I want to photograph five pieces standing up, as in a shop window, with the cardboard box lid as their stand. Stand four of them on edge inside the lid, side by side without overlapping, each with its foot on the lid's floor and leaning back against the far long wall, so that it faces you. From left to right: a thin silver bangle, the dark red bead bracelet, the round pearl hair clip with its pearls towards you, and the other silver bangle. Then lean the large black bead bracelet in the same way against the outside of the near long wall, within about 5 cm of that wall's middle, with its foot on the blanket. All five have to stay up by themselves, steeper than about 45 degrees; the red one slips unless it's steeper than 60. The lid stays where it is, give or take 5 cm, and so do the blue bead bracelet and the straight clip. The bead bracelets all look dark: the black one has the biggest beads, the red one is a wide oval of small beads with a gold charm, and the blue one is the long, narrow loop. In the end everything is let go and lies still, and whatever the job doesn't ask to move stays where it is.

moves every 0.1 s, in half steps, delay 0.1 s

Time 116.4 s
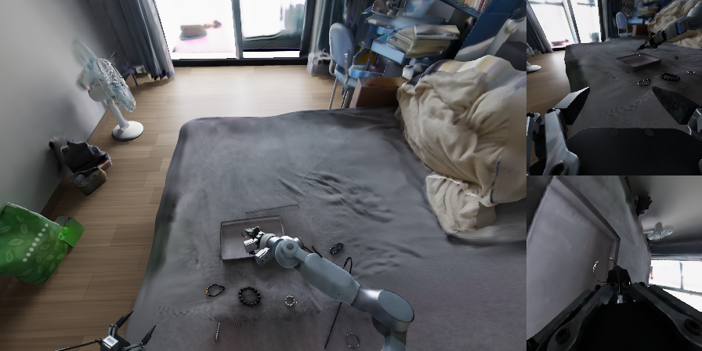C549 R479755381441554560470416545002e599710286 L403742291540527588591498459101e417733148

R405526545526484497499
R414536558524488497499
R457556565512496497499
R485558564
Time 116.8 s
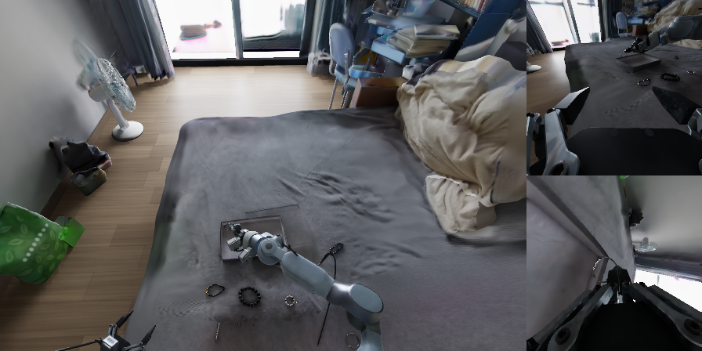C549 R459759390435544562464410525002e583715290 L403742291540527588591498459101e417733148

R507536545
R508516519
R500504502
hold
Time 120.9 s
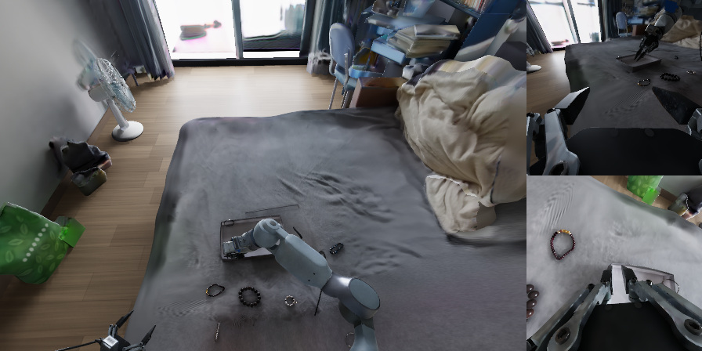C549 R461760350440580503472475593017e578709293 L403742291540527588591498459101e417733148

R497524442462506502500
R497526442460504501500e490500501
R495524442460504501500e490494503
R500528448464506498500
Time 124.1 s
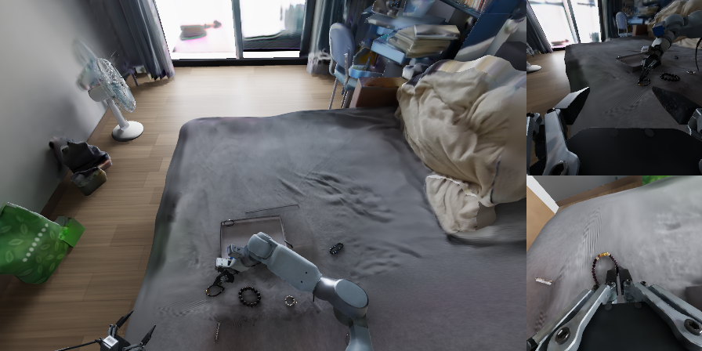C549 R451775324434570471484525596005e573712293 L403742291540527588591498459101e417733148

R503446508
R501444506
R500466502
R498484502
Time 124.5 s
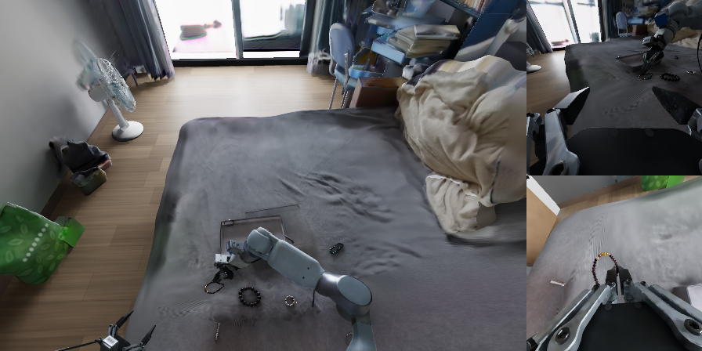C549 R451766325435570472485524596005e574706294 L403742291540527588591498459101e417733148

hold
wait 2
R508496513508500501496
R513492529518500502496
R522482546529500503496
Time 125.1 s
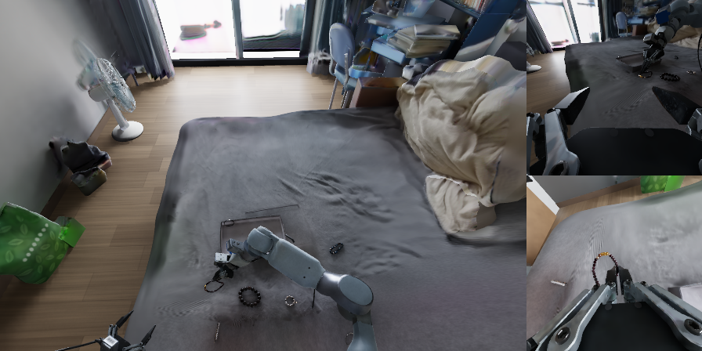C549 R452765327434571474484520597005e575704294 L403742291540527588591498459101e417733148

R524476552535498506496e538466498
R525474555539498505496e542466495
R531482555539498503496
R526482551539496505496
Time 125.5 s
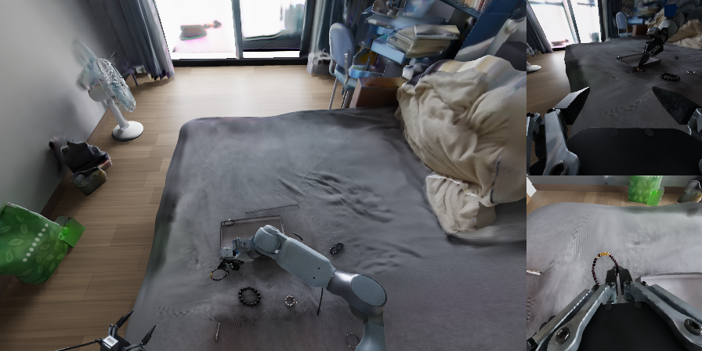C549 R457761339432573493484495598005e583699294 L403742291540527588591498459101e417733148

R527482555539498503496
R526484553537498504496
R526484553537498506496
R529490555537500506496
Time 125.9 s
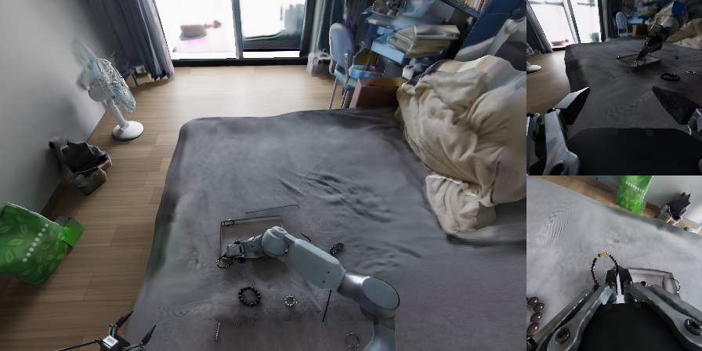C549 R462757351429569512483467593005e590698292 L403742291540527588591498459101e417733148

R526492553537498504496
R526498549537498504496
R528500551537498506496
R528504551535498506496
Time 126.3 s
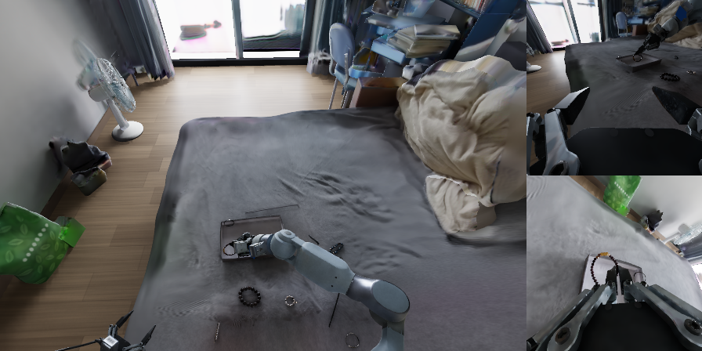C549 R467754364426561530484441579005e597698289 L403742291540527588591498459101e417733148

R528506553535500504496
R529508555537500504496
R531510555537498504496e515538488
R531516557535500504496e507542489
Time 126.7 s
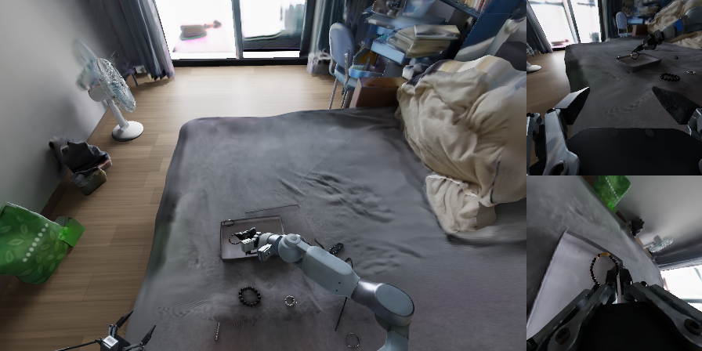C549 R472754375424548544485421559005e600702287 L403742291540527588591498459101e417733148

R530512563535500508496
R525524574533500506496
R524542586531502504496
R511554577516502502496
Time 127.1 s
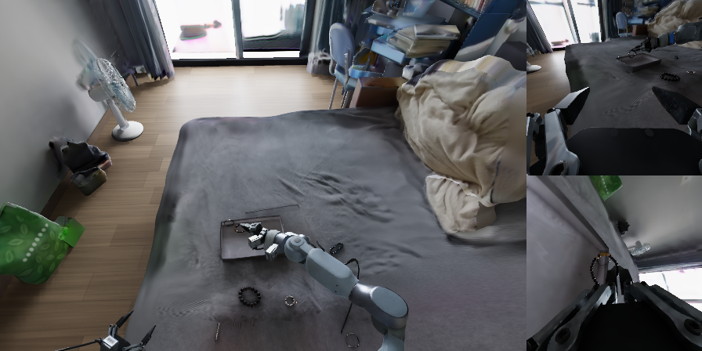C549 R477756389421531554489407536005e598709286 L403742291540527588591498459101e417733148

R506560566
R505534540
R508514517
R506504503
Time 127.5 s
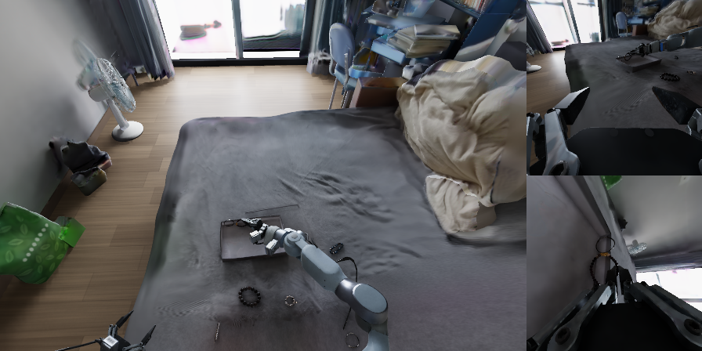C549 R477764399422528555489406532005e589714289 L403742291540527588591498459101e417733148

hold
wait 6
R499504506
R497510512
R498514516
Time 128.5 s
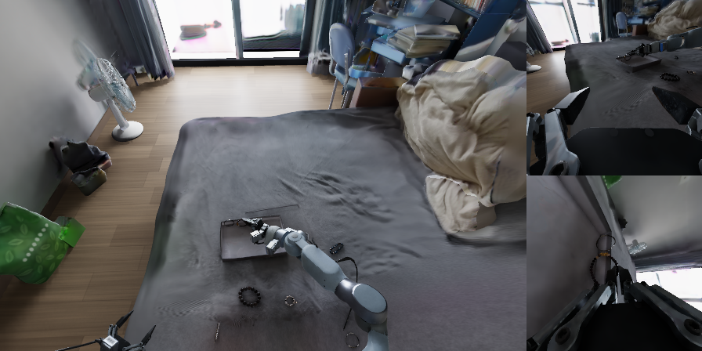C549 R478764400422528555489406532005e588714289 L403742291540527588591498459101e417733148

R500514516
R503508510
R503504506
R502500502500500498515
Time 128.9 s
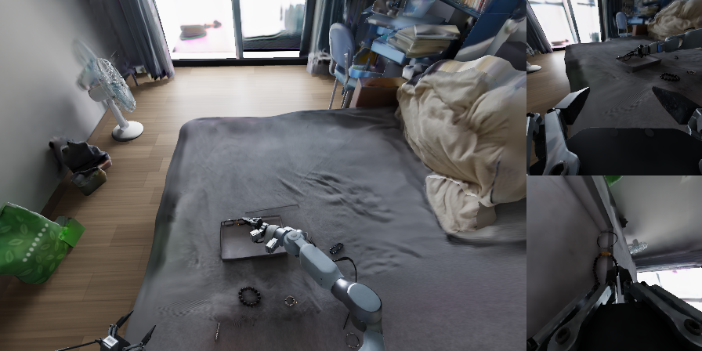C549 R477766402422528555489406532005e585715290 L403742291540527588591498459101e417733148

R504500500500500498515
R504498500500500500512
R502496502
hold
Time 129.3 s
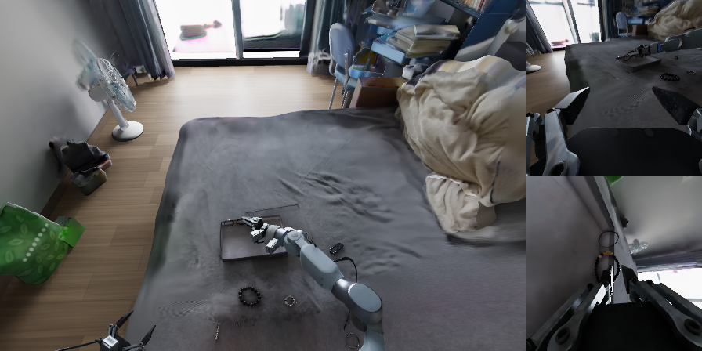C549 R478767402422529555489406533018e587715289 L403742291540527588591498459101e417733148

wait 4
R517492488
R535486474
R544486461492506501500
R537486451486508502500
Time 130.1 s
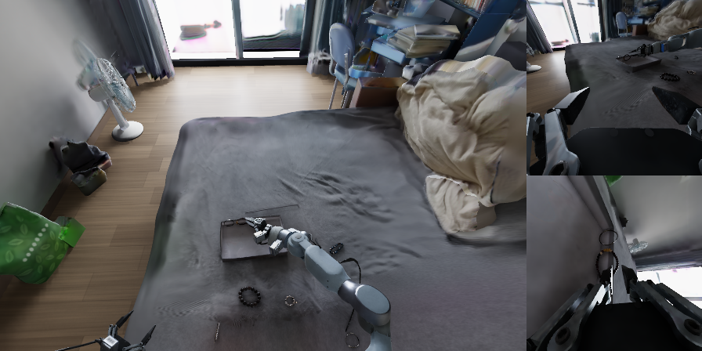C549 R484765399423529557489406534019e593714287 L403742291540527588591498459101e417733148

R528484432478510505500
R534482428473516507500
R535482421471518507500
R531482418470518505500
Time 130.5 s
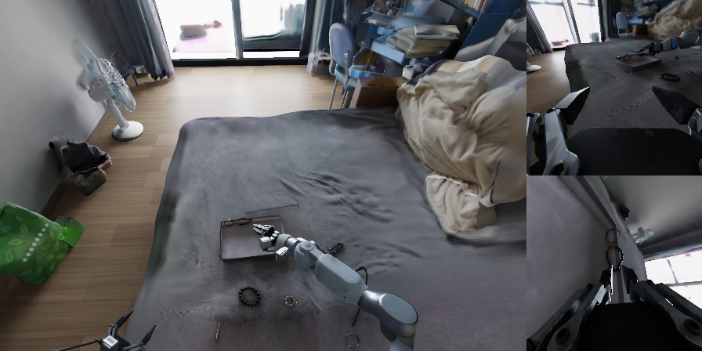C549 R493764388429537560497413550019e608711280 L403742291540527588591498459101e417733148

R530482416468518506500e561502455
R533480418469518508500e555504453
R535484419471518509500
R535488419471518507500
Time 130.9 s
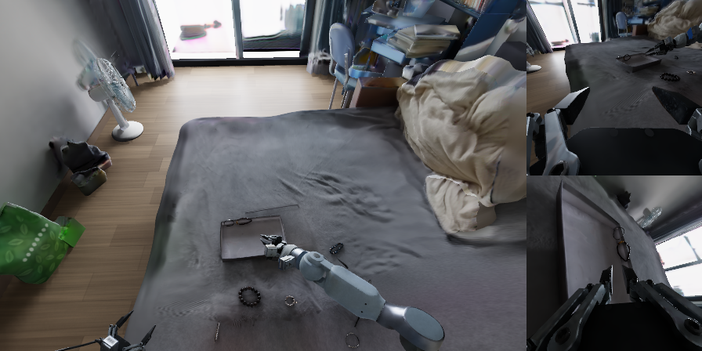C549 R502761373437548561510427568019e620710272 L403742291540527588591498459101e417733148

R535492419468518506500
R537492421468518506500
R539494423470518505500
R539496423470520505500
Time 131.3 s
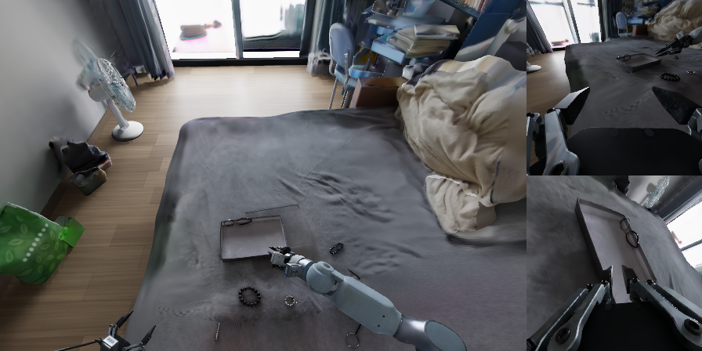C549 R511760358444559557524445580019e629708263 L403742291540527588591498459101e417733148

R537498423468520506500
R537498423471518507500
R542500427471520507500e535412472
R546504428470520504500e531392474
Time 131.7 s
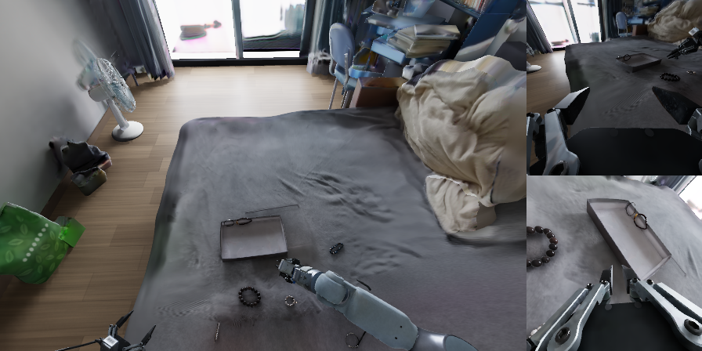C549 R519760342448569550539467586019e635704256 L403742291540527588591498459101e417733148

R548506430472518501500
R548508428470520502500
R548510428470520504500e518426462
R548508430472520503500
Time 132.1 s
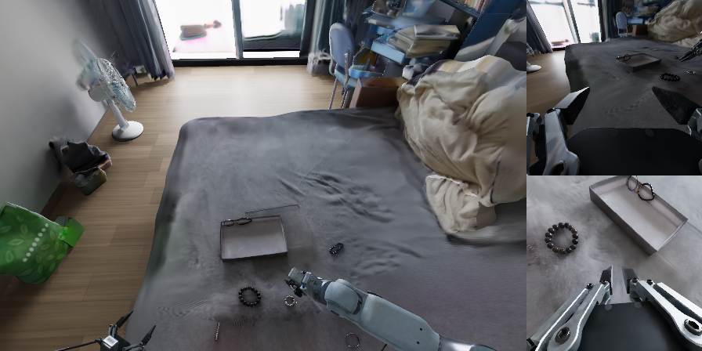C549 R528762327452578541553488584019e640687249 L403742291540527588591498459101e417733148

R550510432470520504500
R546508430470520504500e511438454
R540506443476516501500e506446463
R533506456482512500500
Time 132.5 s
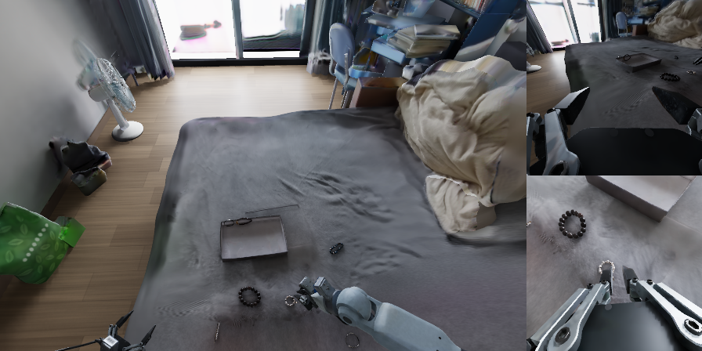C549 R537763313455584530565508576019e643676241 L403742291540527588591498459101e417733148

R517504476490508501500
R507502491
hold
hold
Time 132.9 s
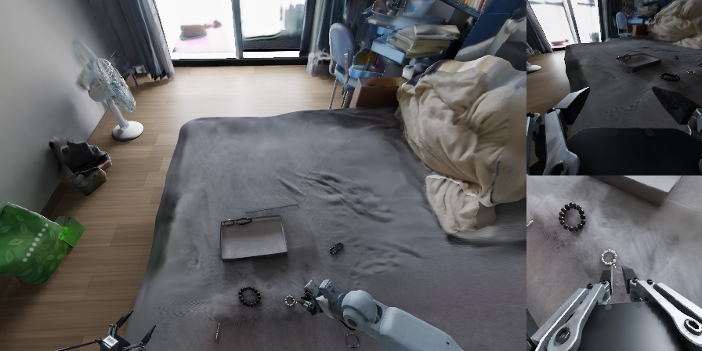C549 R540764309456586527568512572019e643672238 L403742291540527588591498459101e417733148

hold
R491512505500500496500
R481524512501500490500
R476530515501498488500
R474528515499498488500e448446571
R481526512499500494500e452446556
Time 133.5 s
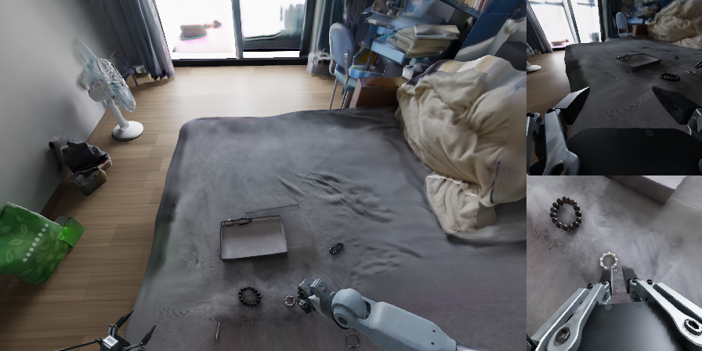C549 R536768311461588527569508572019e639668246 L403742291540527588591498459101e417733148

R495526513
R501522506
R496516504e476474519
R498512502e472464517
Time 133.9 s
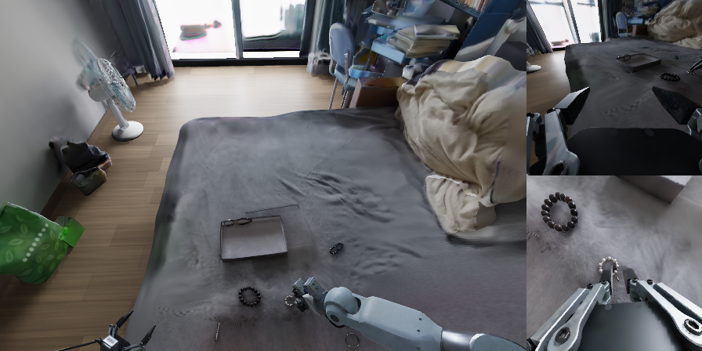C549 R534772313463589527569507572019e633662254 L403742291540527588591498459101e417733148

R502508504
R502506504500500498481
R498504502500500500481e481476510
R498504500500500500490e483478508
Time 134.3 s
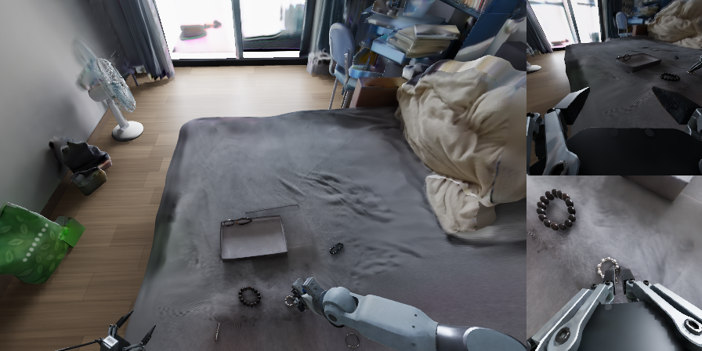C549 R534774313463589527569507572008e629658256 L403742291540527588591498459101e417733148

R504502500
R500480500
R498458500
R495442505
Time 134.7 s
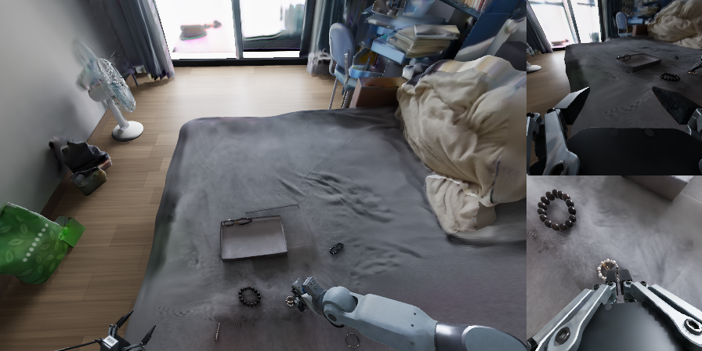C549 R534772313464589527569506572005e627654256 L403742291540527588591498459101e417733148

R493438505e485448476
R494462503e482458486
R500488502
hold
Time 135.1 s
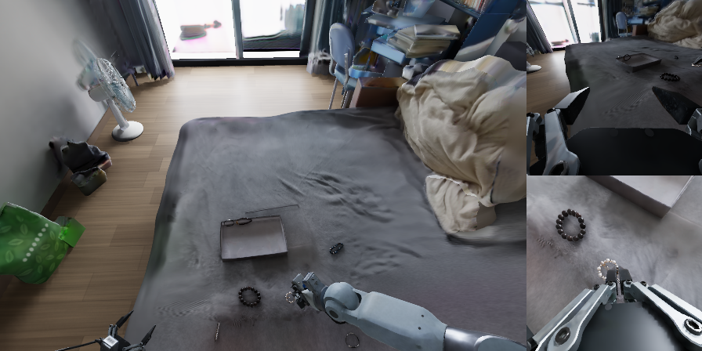C549 R533763314463589527569506572005e626647252 L403742291540527588591498459101e417733148

hold
hold
R492496515506494497496
R486494532514488496496
R476490553521482493496
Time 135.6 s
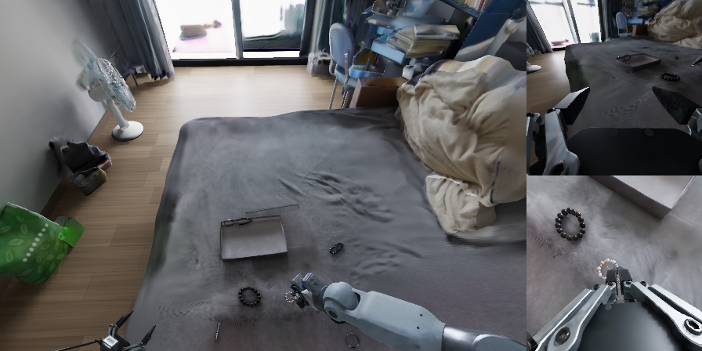C549 R532763315464589529567503574005e624646253 L403742291540527588591498459101e417733148

R473490562525480491496e453472532
R468486566529478491496e450472534
R476488567529476489496
R474488568529476491496
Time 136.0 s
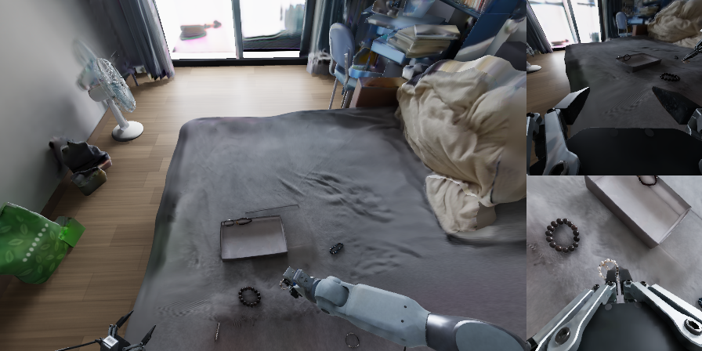C549 R527760328464584540554484583005e617642259 L403742291540527588591498459101e417733148

R470488568527476491496
R470490568527478491496
R470492570529478491496
R470496568529476491496e480522535
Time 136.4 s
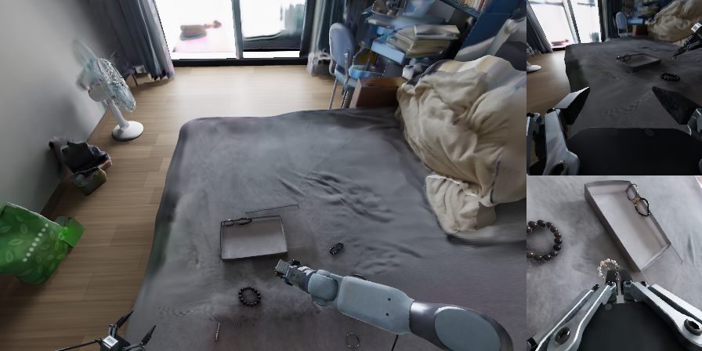C549 R521757342461577551537462585005e610642265 L403742291540527588591498459101e417733148

R472498568527476491496e482526534
R472498568527478493496
R470498568529478491496
R474504570529478491496
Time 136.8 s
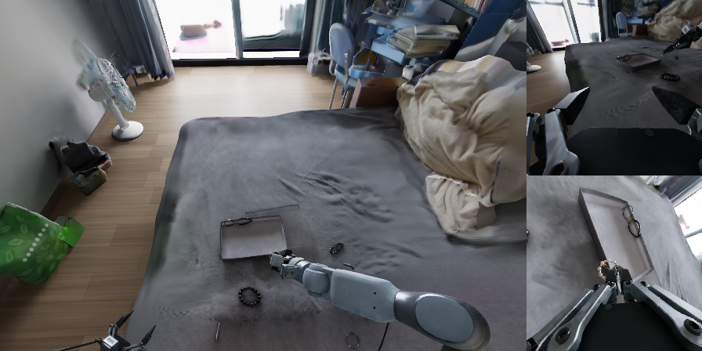C549 R514756355456568559518443580005e605646272 L403742291540527588591498459101e417733148

R474508570529478491496
R478510571527480489496e476538535
R476512569527478489496e478542535
R472510572529478491496
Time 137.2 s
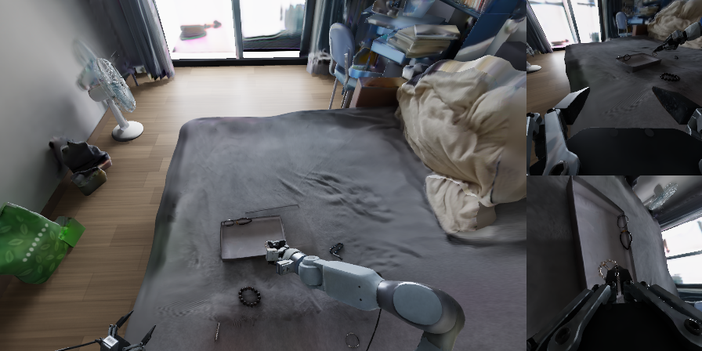C549 R508757369451559564500426567005e598651279 L403742291540527588591498459101e417733148

R472510570529478491496
R476514571529478491496
R477514575529478491496e476560533
R478530587525482491496e476580537
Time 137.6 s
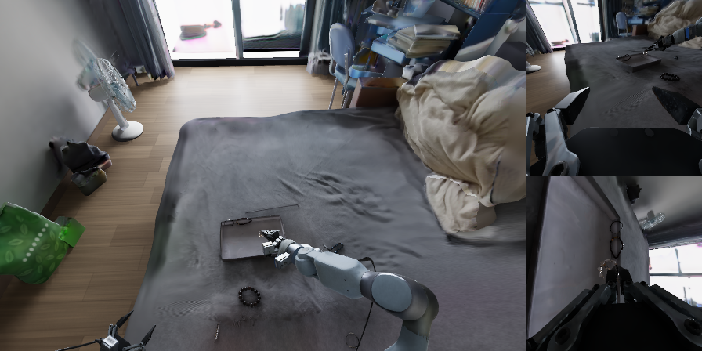C549 R501758382442548566484414548005e591659286 L403742291540527588591498459101e417733148

R475538598523484493496
R482544587514490496496
R497548573e477586523
R505530544e497556510
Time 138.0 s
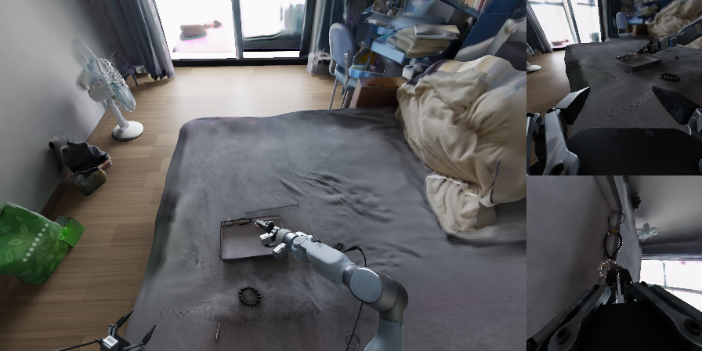C549 R496766398437542565476410535005e584673292 L403742291540527588591498459101e417733148

R502508518
R500496504
hold
hold
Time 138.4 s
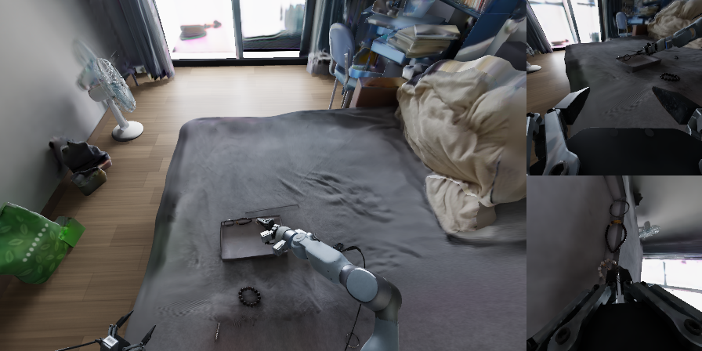C549 R497768402438542566476409535005e583680293 L403742291540527588591498459101e417733148

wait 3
R499508506
R499512510
R498516514
R498514514e504532502
R499508508e508524499
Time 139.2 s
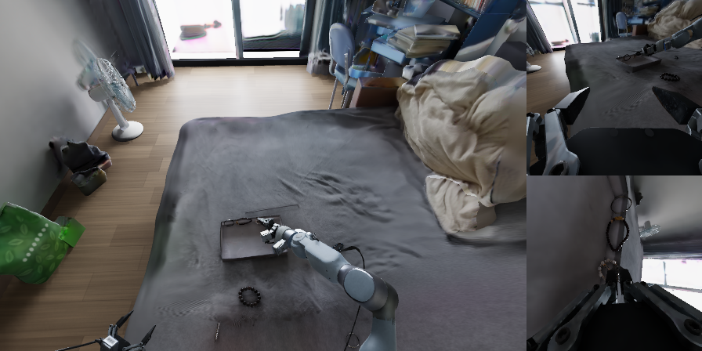C549 R496770404437542566476410535005e583682294 L403742291540527588591498459101e417733148

R503502506
R504500502500502500514
R504498500500502500512
R504498498500500500509
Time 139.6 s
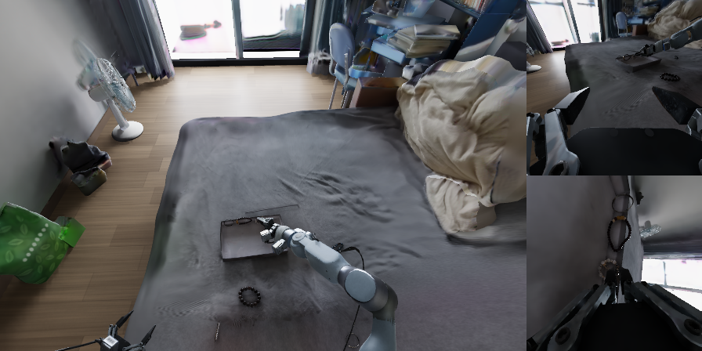C549 R497771405438542566476409535010e584684294 L403742291540527588591498459101e417733148

R500496500
hold
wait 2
R514488486
R529480470
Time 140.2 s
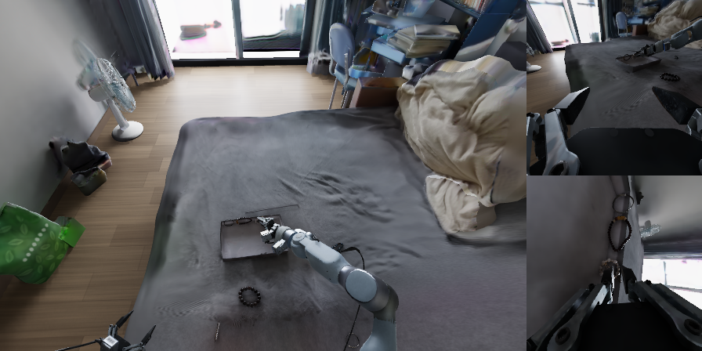C549 R497770404438542566476409535016e585683293 L403742291540527588591498459101e417733148

R541480455496502496500
R540484447491504495500
R548482428485506492500e572450463
R560484410479506490500e581444452
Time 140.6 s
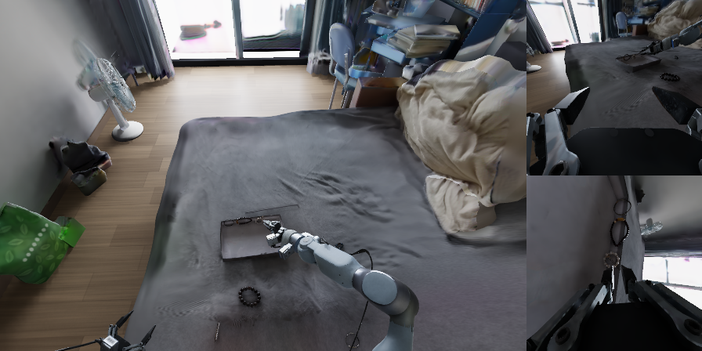C549 R506767395441546566474412539016e594675289 L403742291540527588591498459101e417733148

R561474402477508491500
R559474400477508489500
R563476400477506489500
R567478401477508489500e566454432
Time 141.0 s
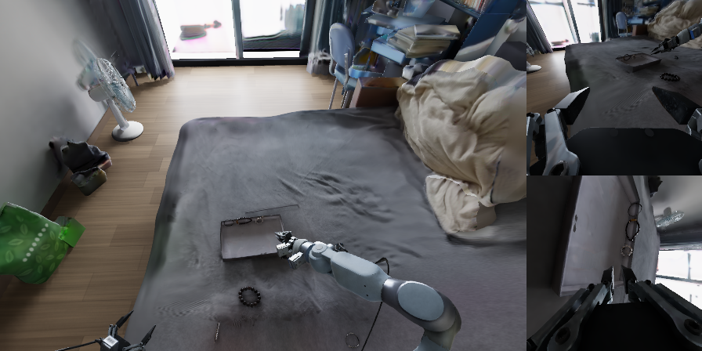C549 R520763377449561560471422555016e609662278 L403742291540527588591498459101e417733148

R569480403476508487500e564464430
R563480402477508489500
R563480402477508489500
R569488401474508487500
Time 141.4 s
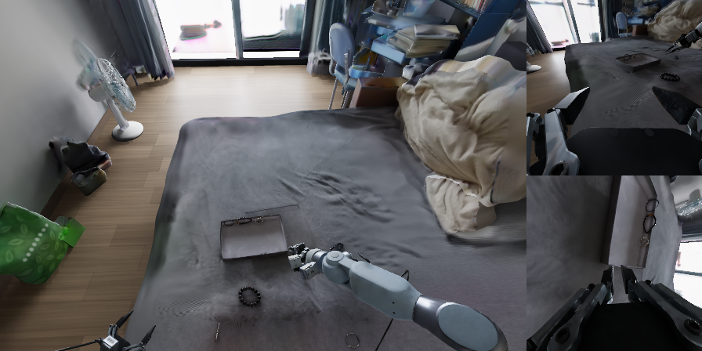C549 R535760357459576551468436570016e620654264 L403742291540527588591498459101e417733148

R571492403476510487500
R571496405478510488500e546496432
R569502401477508489500e547506434
R567502403477508489500
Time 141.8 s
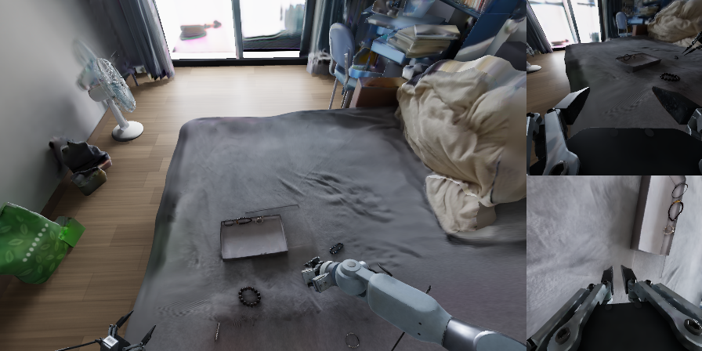C549 R550759337470587539468452582016e628650251 L403742291540527588591498459101e417733148

R567506405476508487500
R571510405476510487500
R571514405476510487500e534518444
R572516407477510489500e534526446
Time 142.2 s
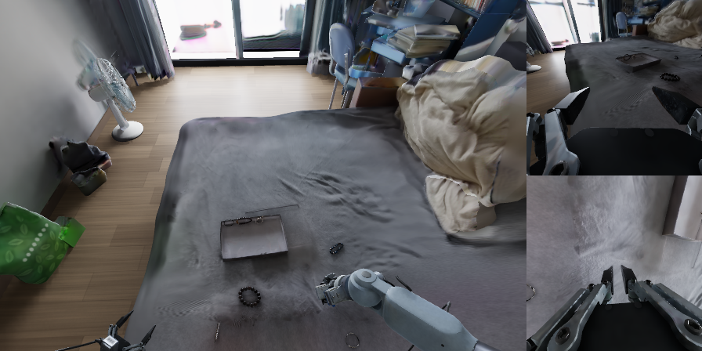C549 R565761318481595525470471591016e634650239 L403742291540527588591498459101e417733148

R567518405477510489500
R569520405476510487500
R567520405477508489500
R568520407477510489500e524528449
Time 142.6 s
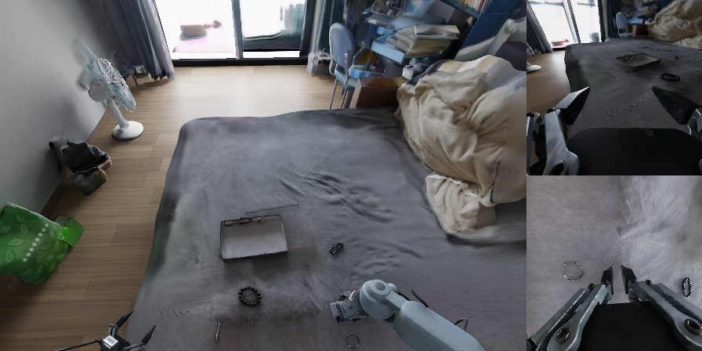C549 R580764298491599509475489596016e640653228 L403742291540527588591498459101e417733148

R557516423481508490500e519524457
R541512439485506494500
R522506467491504495500
R507502489
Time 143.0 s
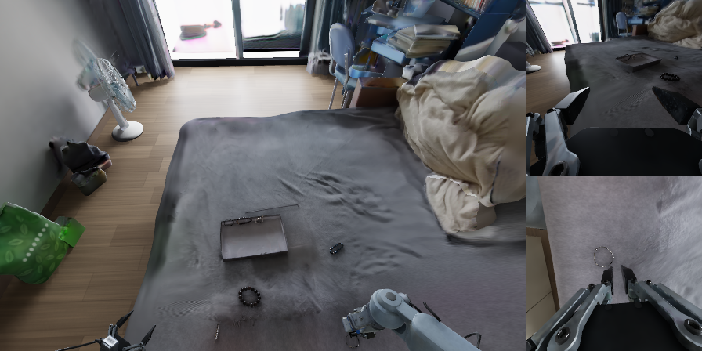C549 R590767284498600497480503598016e643657221 L403742291540527588591498459101e417733148

hold
hold
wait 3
R496518496492500499500
R491534495484500498500
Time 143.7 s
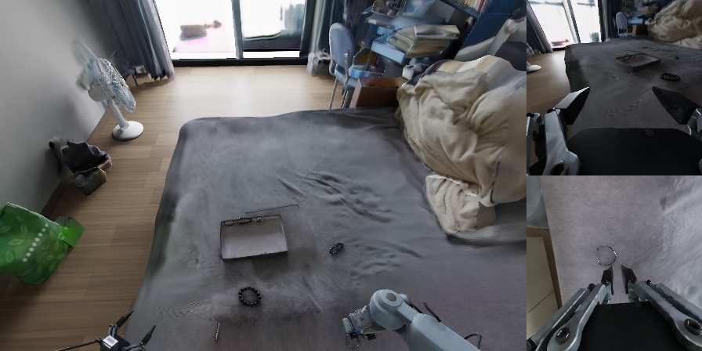C549 R591768283499600495480505598016e642656223 L403742291540527588591498459101e417733148

R492542499481500496500
R490542501481500494500
R494534501489500495500
R500526500
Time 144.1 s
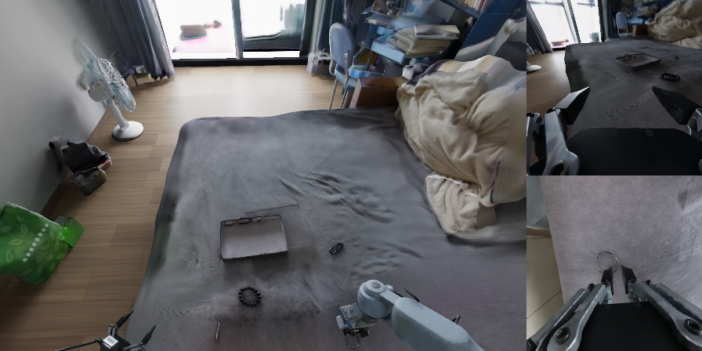C549 R589775282501598483481517597016e637653236 L403742291540527588591498459101e417733148

R502518498
R502514500
R500510500
R500508500
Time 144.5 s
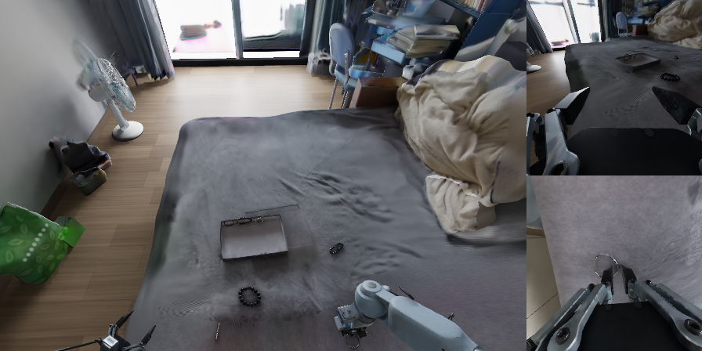C549 R588778282502598482481518596015e636653239 L403742291540527588591498459101e417733148

R502510500500500500485
R502512498500500502485e493492507
R503510494498500500493e493490505
R503508494
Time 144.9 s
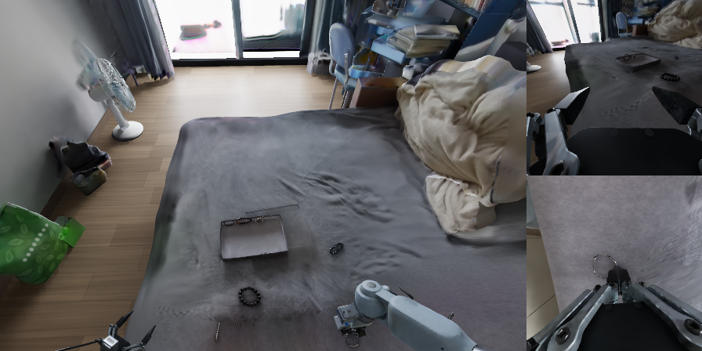C549 R588779283502599483480517597002e636652239 L403742291540527588591498459101e417733148

R503486494
R502462496
R500446502
R499444508
